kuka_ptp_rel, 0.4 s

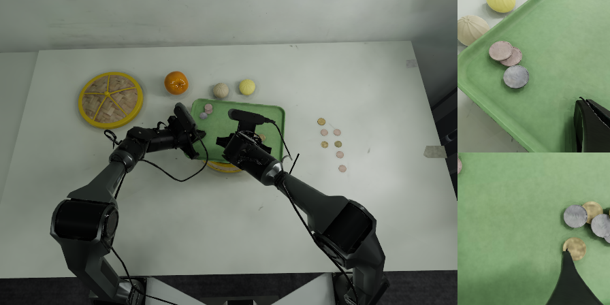R joints 45 118 -97 -25 62 69, 387 -26 111, 43 -10 -90, -24 -97 0, 35. L joints -8 111 -68 -70 39 104, 433 104 81, 38 -65 -66, -86 -51 0, 0. Camera 55 14 912, 36 1 -93, -2 -100 -2

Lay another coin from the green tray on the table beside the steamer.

; hold
